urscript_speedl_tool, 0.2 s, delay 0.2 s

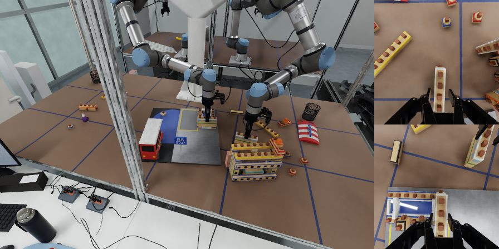R 130 755 1009, 2 100 0, -6 0 -100, 45. L 356 766 861, 0 100 0, -34 0 -94, 54. Camera 842, 0 62 78, 100 0 0

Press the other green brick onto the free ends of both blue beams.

speedl(in_tool([-0.042, -0.009, -0.044, 0.00, 0.00, 0.00]), a=5) # right
rq_move(99) # right
speedl(in_tool([-0.001, 0.001, 0.031, 0.00, 0.00, 0.00]), a=5) # left
rq_move(98) # left
